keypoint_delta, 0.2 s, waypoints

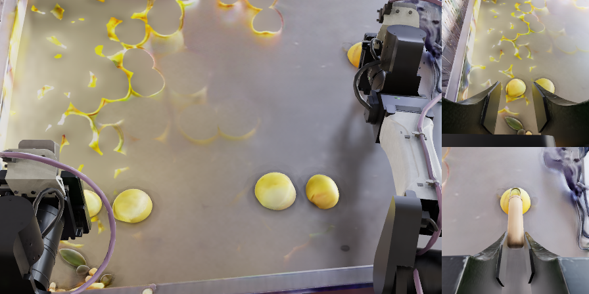R 290 789 728, 10 39 91, 99 0 -11, 23. L -211 703 421, 0 22 98, 100 0 0, 47. Camera 852, 1 82 57, 100 -2 0

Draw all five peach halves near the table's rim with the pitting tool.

R497474479523521487476521492 L500500500505500500496500500
